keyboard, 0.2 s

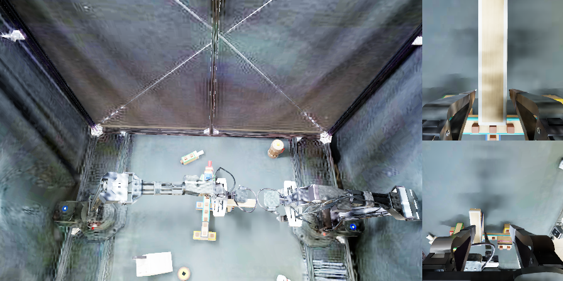R 267 982 212, -29 96 0, -2 0 -100, 53. L 76 1147 273, 28 96 -1, -6 1 -100, 47. Camera 1246, 2 90 44, 100 -2 0

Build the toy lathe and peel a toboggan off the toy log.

R> a1 w16 l1 z8 L> a8 r18 w1
